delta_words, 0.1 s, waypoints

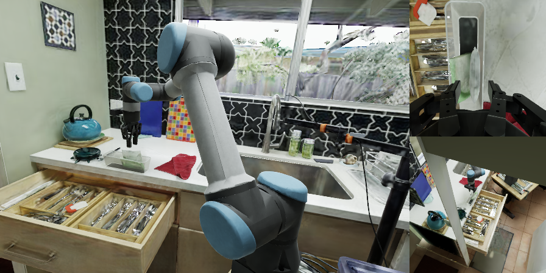R -324 325 945, 0 100 -1, 25 1 97, 42. Camera 703, 2 27 96, 100 -7 0

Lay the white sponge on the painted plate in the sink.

R down 30 away 2 tipaway 0 open 1
